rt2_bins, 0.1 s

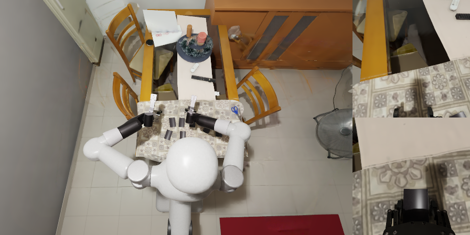R 529 -60 15, 55 -9 -83, -16 -99 0, 57. L 477 224 105, 58 -6 -81, -10 -100 0, 60. Camera 40 51 1278, 31 1 -95, 5 -100 1

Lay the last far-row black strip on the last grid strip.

0 128 128 129 127 128 128 103 128 128 128 128 128 128 34
